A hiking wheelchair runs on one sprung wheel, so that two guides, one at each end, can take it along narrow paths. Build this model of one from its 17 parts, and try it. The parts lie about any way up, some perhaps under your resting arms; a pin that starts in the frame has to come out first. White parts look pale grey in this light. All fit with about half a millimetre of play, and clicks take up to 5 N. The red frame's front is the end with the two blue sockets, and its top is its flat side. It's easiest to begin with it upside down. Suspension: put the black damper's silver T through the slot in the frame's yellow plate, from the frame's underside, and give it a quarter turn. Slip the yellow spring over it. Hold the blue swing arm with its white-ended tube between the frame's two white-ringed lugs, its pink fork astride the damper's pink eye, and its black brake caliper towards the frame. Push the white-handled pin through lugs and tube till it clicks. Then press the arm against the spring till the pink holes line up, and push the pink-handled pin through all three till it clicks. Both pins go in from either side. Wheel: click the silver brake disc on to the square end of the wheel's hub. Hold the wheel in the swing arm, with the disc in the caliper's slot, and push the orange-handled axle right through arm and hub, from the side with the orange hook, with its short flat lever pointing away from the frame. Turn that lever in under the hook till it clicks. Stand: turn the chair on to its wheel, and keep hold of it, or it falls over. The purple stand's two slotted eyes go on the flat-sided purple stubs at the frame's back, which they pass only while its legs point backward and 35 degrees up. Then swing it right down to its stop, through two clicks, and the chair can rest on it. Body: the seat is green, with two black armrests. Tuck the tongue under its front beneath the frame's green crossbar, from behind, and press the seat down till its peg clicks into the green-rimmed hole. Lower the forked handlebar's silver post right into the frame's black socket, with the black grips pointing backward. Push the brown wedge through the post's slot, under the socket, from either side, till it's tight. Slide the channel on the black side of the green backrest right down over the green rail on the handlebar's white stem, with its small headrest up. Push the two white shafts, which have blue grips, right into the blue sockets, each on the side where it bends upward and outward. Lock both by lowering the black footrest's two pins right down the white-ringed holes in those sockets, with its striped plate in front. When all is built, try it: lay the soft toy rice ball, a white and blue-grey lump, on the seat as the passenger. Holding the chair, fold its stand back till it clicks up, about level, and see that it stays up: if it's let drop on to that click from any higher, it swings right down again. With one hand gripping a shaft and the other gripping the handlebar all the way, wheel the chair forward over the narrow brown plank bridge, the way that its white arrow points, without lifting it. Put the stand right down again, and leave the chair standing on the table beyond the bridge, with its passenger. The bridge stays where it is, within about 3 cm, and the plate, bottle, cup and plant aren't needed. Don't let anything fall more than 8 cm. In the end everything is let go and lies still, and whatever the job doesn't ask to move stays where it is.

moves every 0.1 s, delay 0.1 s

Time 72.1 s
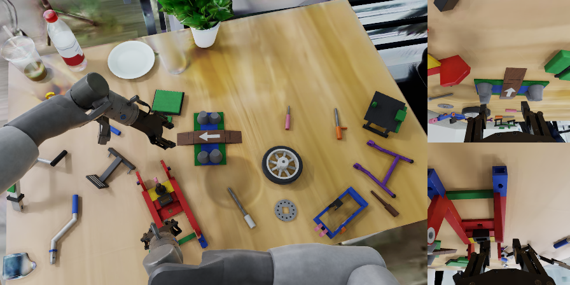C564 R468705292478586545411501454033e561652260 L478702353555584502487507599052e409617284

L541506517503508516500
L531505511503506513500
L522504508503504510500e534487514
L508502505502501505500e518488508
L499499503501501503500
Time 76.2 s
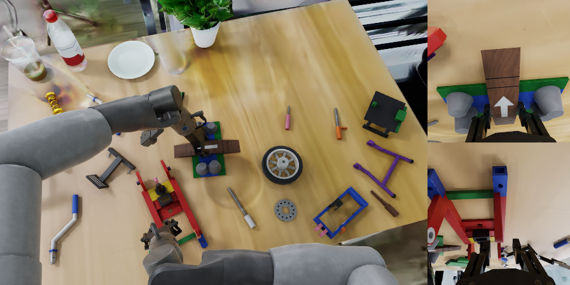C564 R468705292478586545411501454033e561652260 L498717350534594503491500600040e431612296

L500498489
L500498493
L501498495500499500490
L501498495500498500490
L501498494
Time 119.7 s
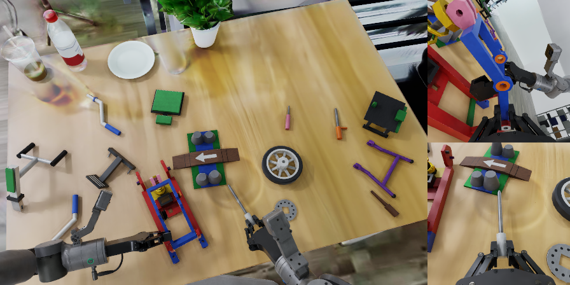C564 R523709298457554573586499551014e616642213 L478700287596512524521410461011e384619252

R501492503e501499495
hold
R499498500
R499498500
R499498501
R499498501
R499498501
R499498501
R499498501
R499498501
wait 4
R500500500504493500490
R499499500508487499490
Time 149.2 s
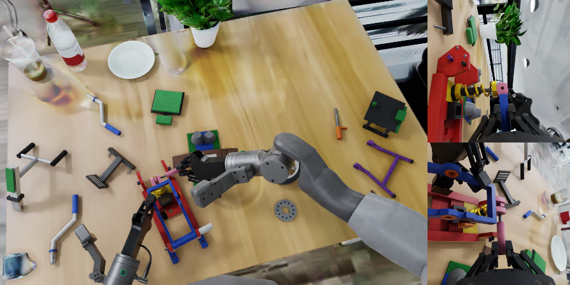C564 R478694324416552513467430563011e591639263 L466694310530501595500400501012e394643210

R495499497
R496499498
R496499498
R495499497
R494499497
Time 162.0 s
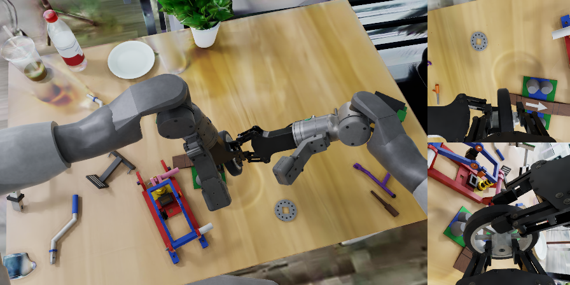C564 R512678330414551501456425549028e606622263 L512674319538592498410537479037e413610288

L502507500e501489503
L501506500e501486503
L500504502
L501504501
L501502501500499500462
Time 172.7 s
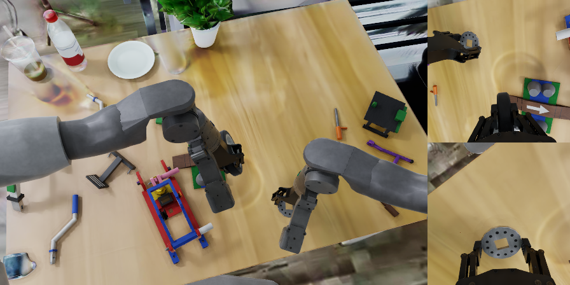C564 R548708305496600500405496530059e610604266 L514678319538592499410537479020e414604290

R502500502500503502500 Le500492501
R503500501500503502500 Le500491501
R502500502500503502500
R502499502499503501500e501497499
R501499502499503502500
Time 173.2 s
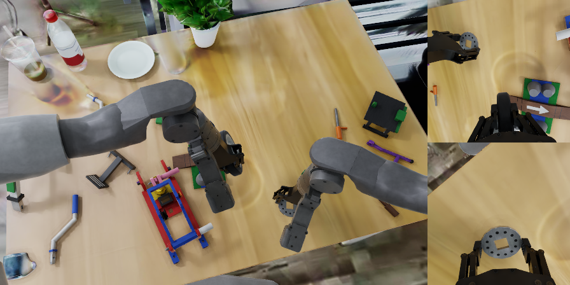C564 R549708305493600500406493534059e611604265 L514678319538592499410537479020e414602290

R502500503500503501500
R503500502500503501500
R503500502500503502500
R503500502500503502500 Le500493501
R503500502500503501500 Le500493501
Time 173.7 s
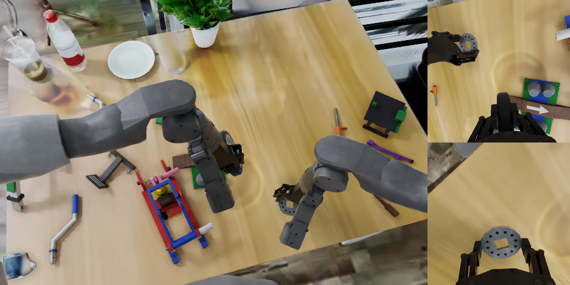C564 R549707306490599501408490538059e612603264 L514678319538592498410537478020e415602290

R503500502500503501500
R503500503500503502500
R503500503500503502500
R503500502499503502500
R502499502499503502500
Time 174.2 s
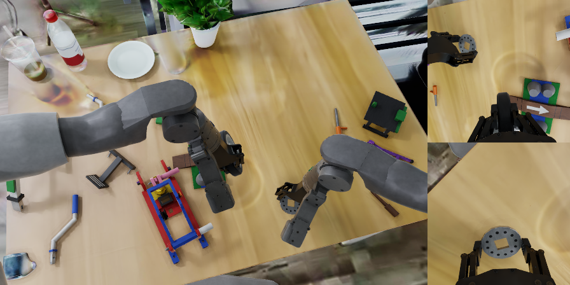C564 R550707306487599501410488541059e613604263 L514678319538592498410537479020e415600291

R503499503500503501500
R503500503500503501500
R503500503500503502500
R503500503500503502500
R503499503500503502500
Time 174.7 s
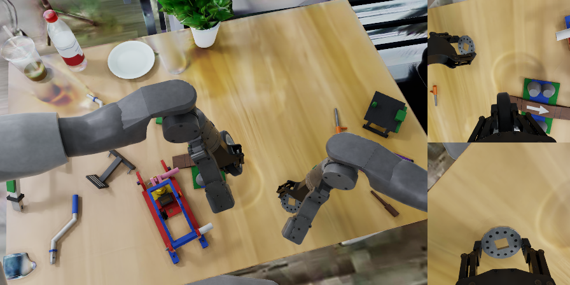C564 R550707307485599501412486545059e614604262 L514678319538592498410537479020e415600291

R503499503500503502500
R503500503500503502500 Le500494500
R503500503499503501500 Le500494500
R503499503499503501500
R503499503500502502500
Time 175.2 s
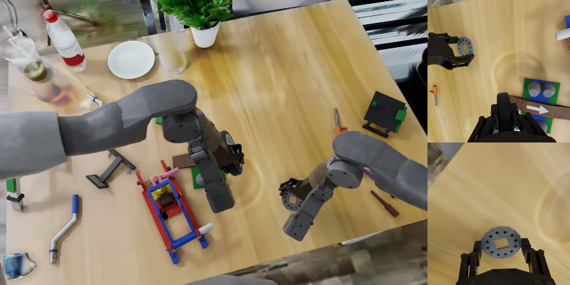C564 R551707309482598502414483549059e615604260 L514678319538592499410537479020e415599291

R504500503500503502500
R504500503500503501500
R503499503500503502500
R503499503500503502500
R504500503500503501500
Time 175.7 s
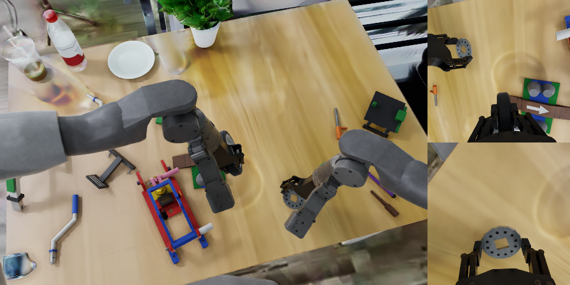C564 R551706309479598503417481552059e616604259 L514678319538592499410537479020e415599291

R503500503500503502500
R504500504500503502500
R505500504499503501500
R503499502
R502500501
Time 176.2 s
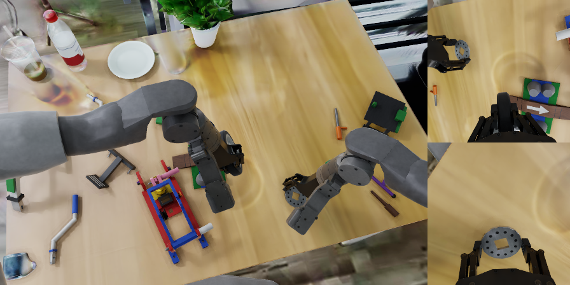C564 R553706311477597503419479555059e617604258 L514678319538592499410537479020e415599291

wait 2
R502500502500502501500
R503499503500503502500
R504499503500503502500
R503499503500503502500
R503500503500503502500 L500491500497497497490
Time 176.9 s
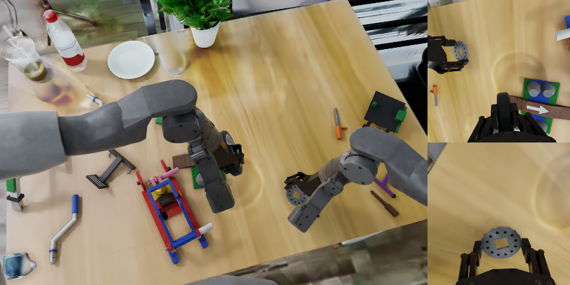C564 R553706312474597504422477558059e618604257 L514678319538592499410537479020e414599290

R504500503500503502500 L500481499494493494490
R504499503500503502500 L499470502490486489490
R503499504500503502500 L499464502486480485490
R503499504500503502500 L498463503484478483490
R504499504500503502500 L499464501484479483490
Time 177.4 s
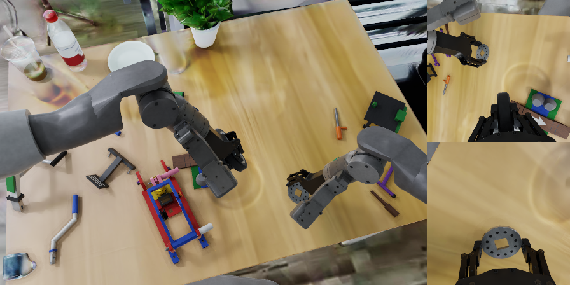C564 R554706313472596505425475561059e619605256 L514667318553585492422544456020e408599287

R504499504500503502500 L499467501484480484490
R504499503499503502500 L499469499484480484490
R503500503499503502500 L500475498484479484490e479516477
R504500504500503501500 L501480497484479484490e481517477
R503499503500503501500 L503488494483480484490
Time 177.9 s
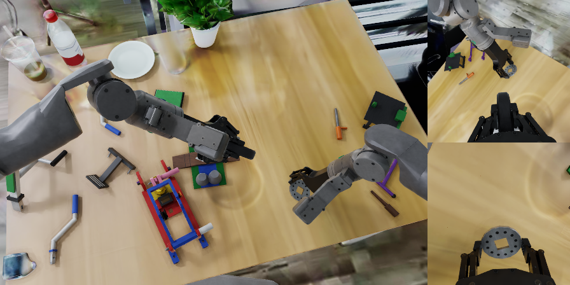C564 R556705314468595506429472565059e619605255 L516648318580559496466541415020e396604276

R503499504500503502500 L503494494483480484490
R504499504500503502500 L504503493483480484490
R504500503500503502500 L505510492483480484490
R503499503500503502500 L508518491482481484490
R503499503500503502500 L509525490482481484490
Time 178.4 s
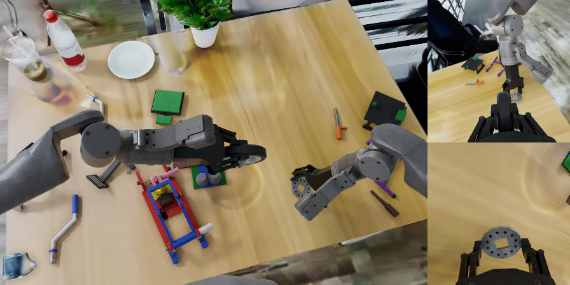C564 R556705316466594507433470568059e620605254 L519646316593533515511514402020e389611266

R503499504500503502500 L511534490482481484490
R504500503500503502500 L512539490481481484490
R504500503500503502500 L515545490481481484490e514545494
R504499503500504502500 L517549491482481484490e521552493
R504499504500504502500 L518553495481481483490
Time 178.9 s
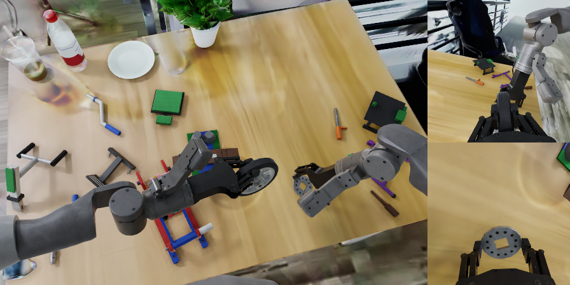C564 R558705317463592509438468571059e621605253 L526662314589514543545475414020e393627262

R504499505499504502500 L519555497481481483490
R504499505499504503500 L518551500483482486490
R504499505500505503500 L517546501485484487490
R505500504500505503500 L516538505487486488490e536539481
R505499504500505503500 L515534507488487489490e536534479
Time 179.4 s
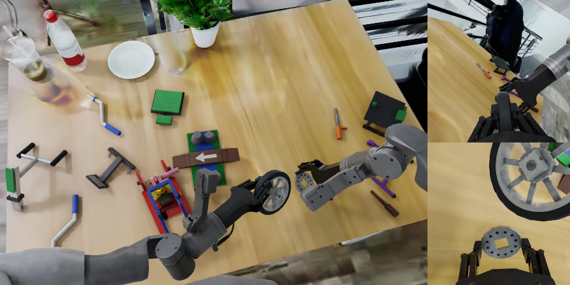C564 R559704319459591511444466576059e622606251 L534686315574509567557439445020e410651257

R504499504500505503500 L513527510489487489490
R504499504500505503500 L513525510490487490490
R504500503500505503500 L512519512491489491490
R505500503500505503500 L511515511492490492490
R504500503499505503500 L509510513494492494490
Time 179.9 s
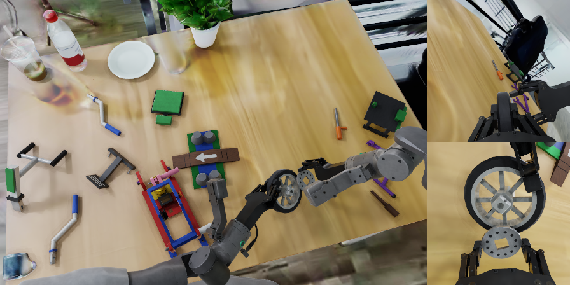C564 R560704320455588515453463580059e623606249 L541698321559511580554421471020e427663250

R504499504499505503500 L510508511495495496490
R504499503500505503500 L506505511498497498490
R504500503500506504500 L505503509
R503500502500506504500 L502501506
R503500501500505503500 L501499502e503502496
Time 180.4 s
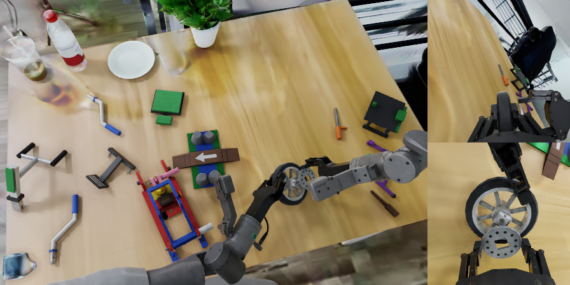C564 R561703322451585519463460584059e624607247 L545702326554513583552417480020e435666249

R502500500500504502500 Le502502495
R500500500500503502500
hold
hold
hold
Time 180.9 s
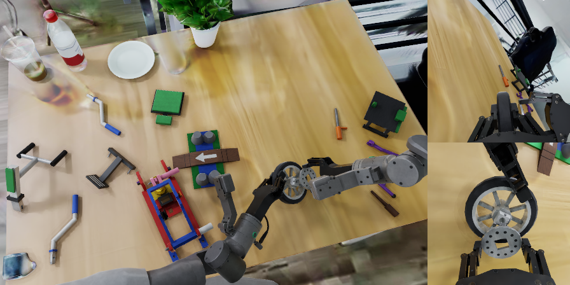C564 R561704322450584521468459586059e624607246 L545702326554513583552417480020e436666248

hold
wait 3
R498499499497504501500
R497499498494509502500
R496499497493511502500
R496499496493511502500
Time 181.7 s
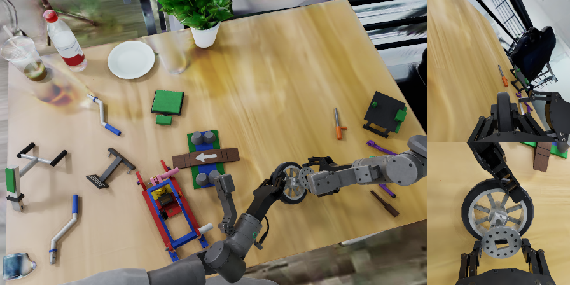C564 R560703322450584522478463590059e625607245 L545701326554513583551417480020e436666248

R495498496493510502500
R496499497493510502500
R496499497494510503500
R496499496494510503500
R496499497493510502500
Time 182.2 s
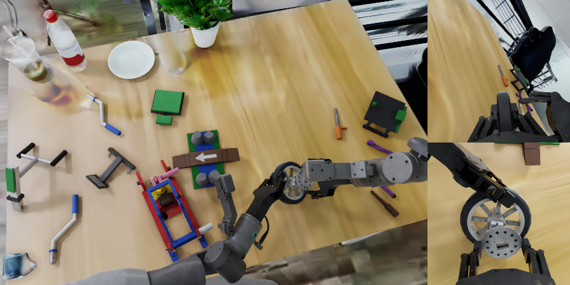C564 R558702321450584521498474597059e625608245 L545701326554513583551417479020e436666248

R495498498493510502500
R495498497493510503500
R494498497494510503500
R496499497494511502500
R495498497493511502500
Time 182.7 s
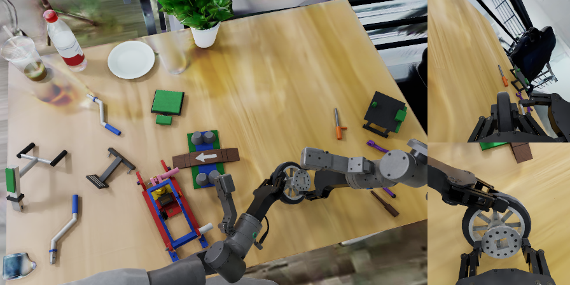C564 R556701320450584521520487597059e625608244 L545701326554513583551417479020e436666248

R495498497493510502500
R495498498494510502500e501507496
R497499498497506502500e501507496
R498500499
hold
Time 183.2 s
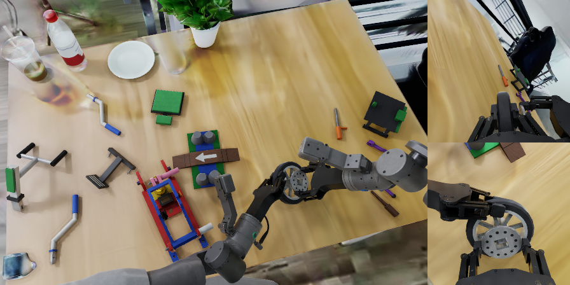C564 R554701318450584521535497594059e625610242 L545701326554513583551417479020e436666248

hold
hold
R499501500
R499502501
R499502500
hold
hold
hold
R499500500
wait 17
R499501500
R498503501
R498504501
